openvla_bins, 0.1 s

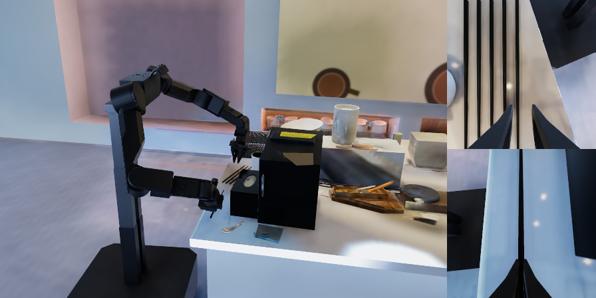R -42 270 1762, 13 55 82, 98 7 -20, 5. L 72 67 2218, -21 98 -6, -87 -16 46, 22. Camera 887, 0 -94 -34

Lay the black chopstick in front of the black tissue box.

128 129 128 128 128 128 0 130 131 131 128 128 128 58
